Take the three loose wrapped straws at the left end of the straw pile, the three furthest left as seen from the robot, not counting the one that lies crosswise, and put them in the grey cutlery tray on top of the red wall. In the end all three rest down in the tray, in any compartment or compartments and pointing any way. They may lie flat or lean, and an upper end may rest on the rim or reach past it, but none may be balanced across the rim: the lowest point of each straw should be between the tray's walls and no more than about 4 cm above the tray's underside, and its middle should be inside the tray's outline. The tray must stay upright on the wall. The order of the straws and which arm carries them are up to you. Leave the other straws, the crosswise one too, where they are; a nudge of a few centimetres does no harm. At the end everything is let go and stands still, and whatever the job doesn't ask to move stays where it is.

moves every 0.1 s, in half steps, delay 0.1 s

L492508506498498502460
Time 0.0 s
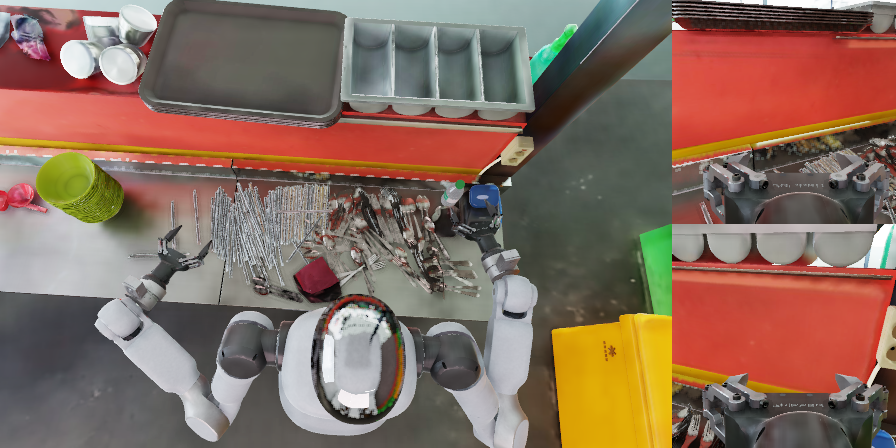C573 R600756349479525595597497522102e608767194 L403761328544527586589498455102e425776202

L484516509494494504460
L479518511492492504460e477468471
L486514507496494502460e474460463
L488518507494496502465
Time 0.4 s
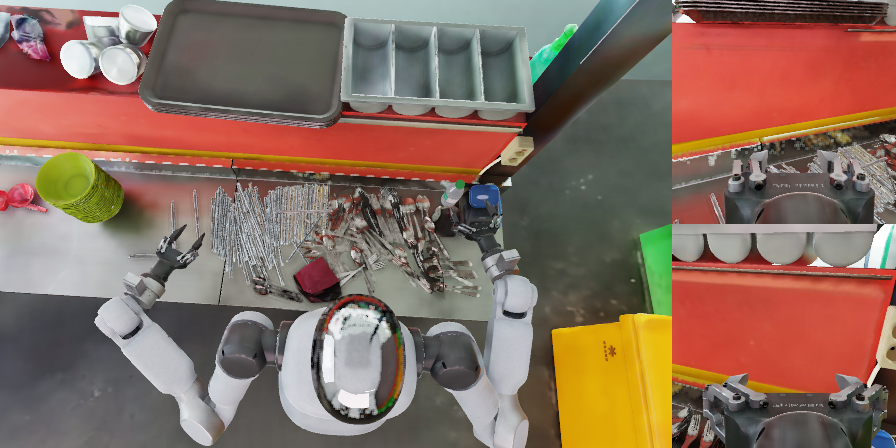C573 R600756349479525595597497522102e608767194 L399763330539531587591499459048e422773200

L484520509492494502477
L479520511492494504491e475470481
L479520511492494504500e473464477
L480524509492494504500
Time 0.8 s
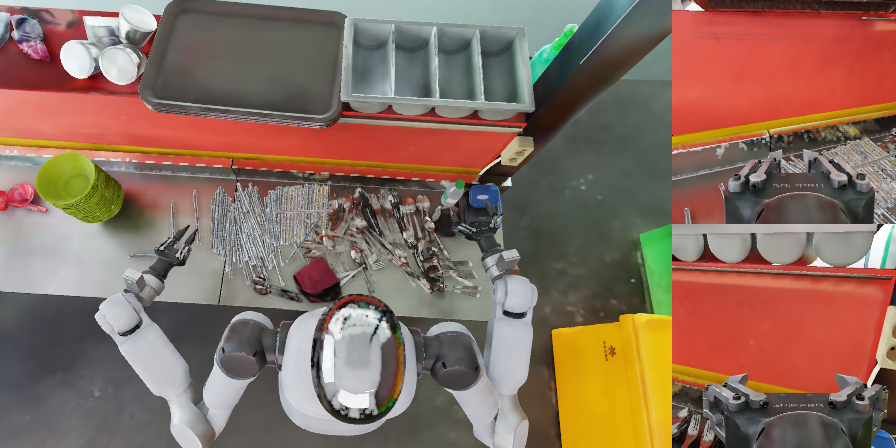C573 R600756349479525595597497522102e608767194 L396766332535535587593498463026e419768197

L479522511494492502500
L482518509494492502500e482478489
L484516509494494502500e475470487
L482520509492494502500
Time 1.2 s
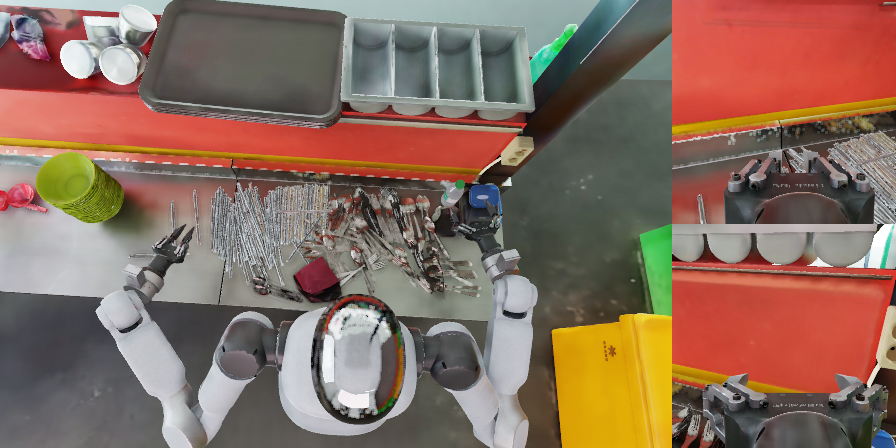C573 R600756349479525595597497522102e608767194 L392770334530540587595499468026e415764195

L479520511492494502500
L477520511492492502500
L477520511492492502500e474470493
L479520511492494502500e468462489
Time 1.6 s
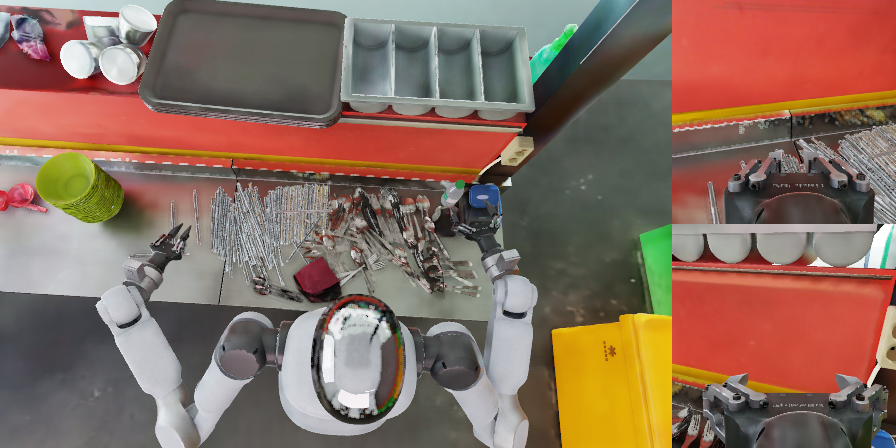C573 R600756349479525595597497522102e608767194 L388773336525545586596498473026e411762195

L484520507494494504500
L482520509494494502500
L482520509492494502500e474470497
L477520513492492502500e466460494
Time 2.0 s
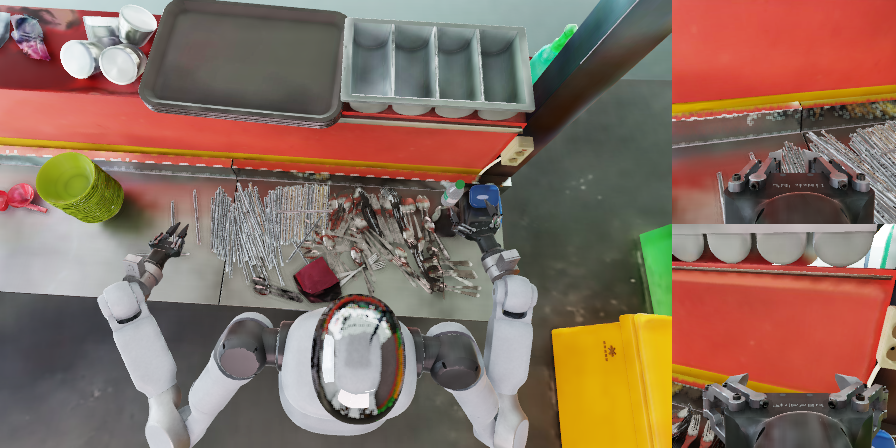C573 R600756349479525595597497522102e608767194 L384777339520549585597499478026e406757195

L480524509492492502500
L482524509492494502500
L480522509492494502500e472466503
L482516509494494502500e468456499
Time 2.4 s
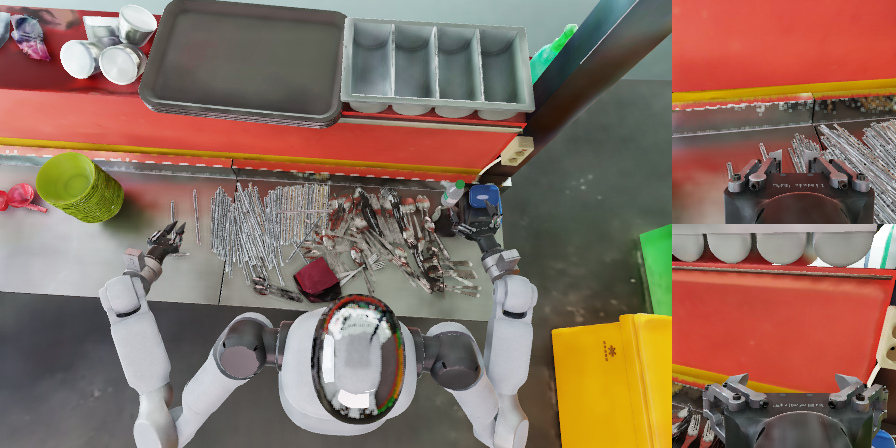C573 R600756349479525595597497522102e608767194 L380780341516554583598499482026e402752195

L482522505492494502500
L482524507492492500500
L480522509492492500500e472466507
L481522511494494502500e466454506
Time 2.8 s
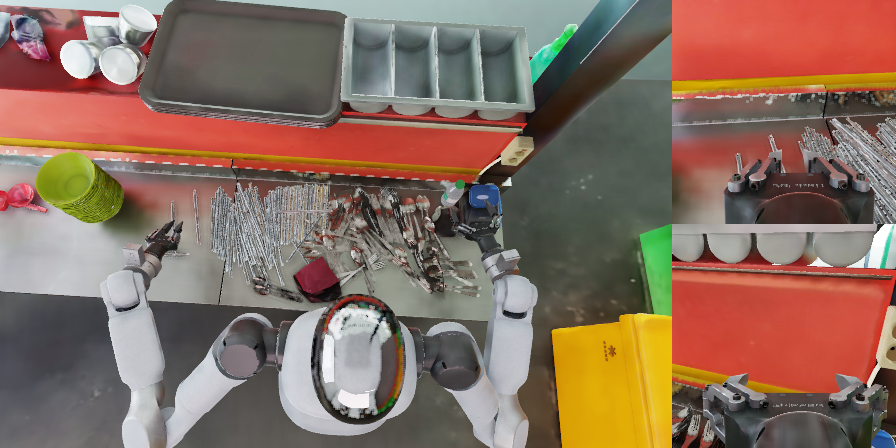C573 R600756349479525595597497522102e608767194 L376784343511558581599498488026e396746196

L480526507492494504500
L480526507492492500500
L484518507494494500500e473466513
L484520507494494500500e469454511
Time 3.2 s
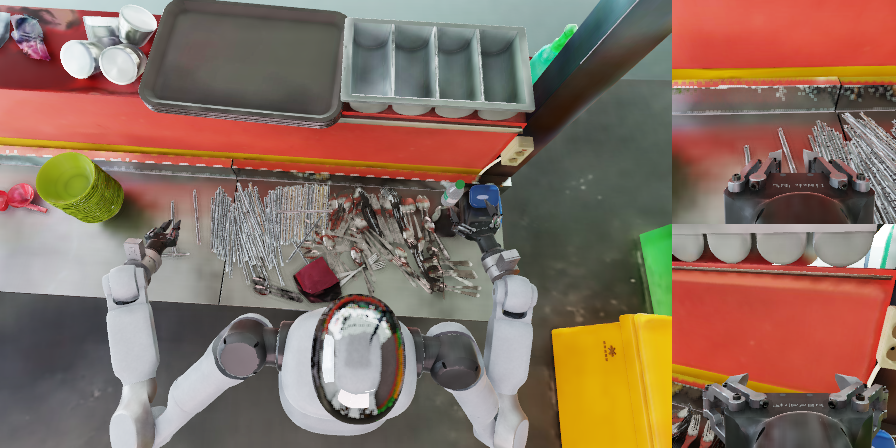C573 R600756349479525595597497522102e608767194 L373788345507561579600499492026e392741198

L480526505492494502500
L480526507492494502500
L482526507492494500500e473466521
L482524509492492500500e469456521
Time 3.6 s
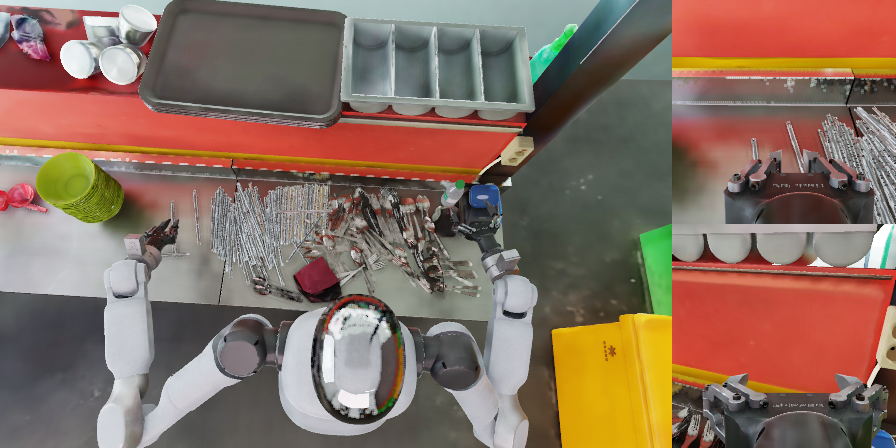C573 R600756349479525595597497522102e608767194 L370793347504565576600498496026e387735202

L478528505492492502500
L484522505494494502500
L484522505494494500500e477466521
L486522507494494500500e473454527
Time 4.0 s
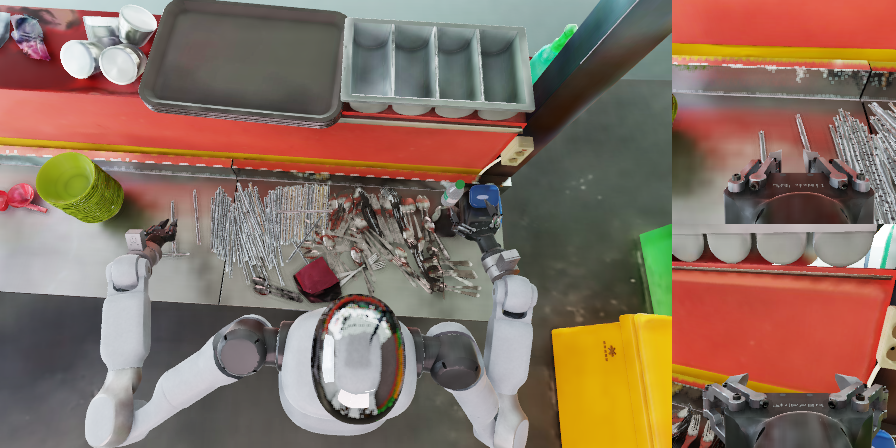C573 R600756349479525595597497522102e608767194 L367797348500569573600498501026e382730206

L480528503492494502500
L480528505492494500500
L482528505492494500500e479468531
L484524507494494502500e477458531
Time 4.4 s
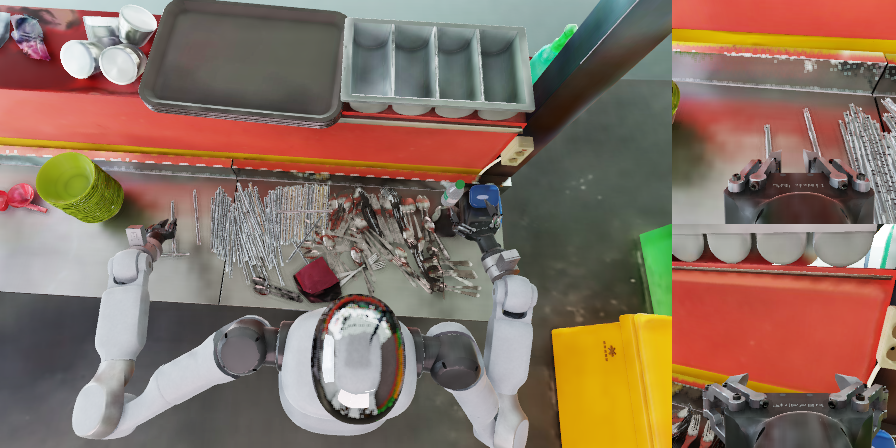C573 R600756349479525595597497522102e608767194 L364801350498572569600499505026e379725210

L484522503494496502500
L488514501
L488514499496496500500
L490516502496494500500e487468523
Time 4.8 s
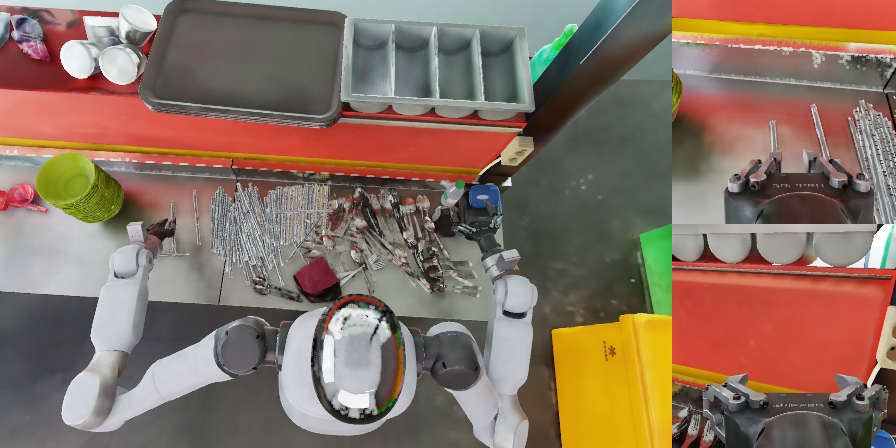C573 R600756349479525595597497522102e608767194 L362805350496574567600499507026e376719215

L490516504e485462527
L490516502496498502500
L488514499
L492512502496498500500
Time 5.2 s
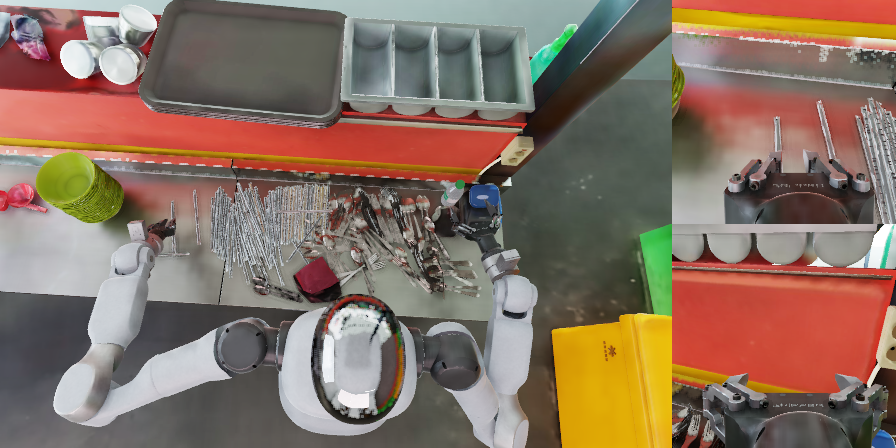C573 R600756349479525595597497522102e608767194 L360808351494576565600499510026e373715219

L492512502e493484518
L492510504498496500500e493482518
L490510500
L492508502498498500500
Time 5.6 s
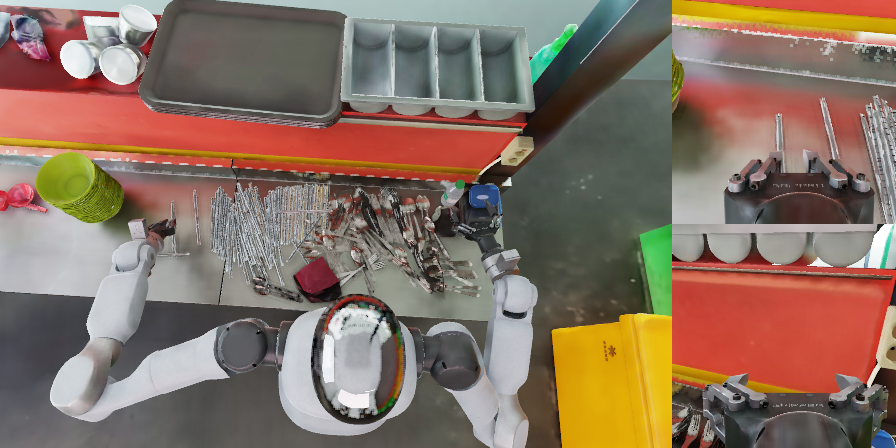C573 R600756349479525595597497522102e608767194 L360810352493577564599499512026e372713222

L494510500
L494510500496498502500
L492512500
L494510504498498500500
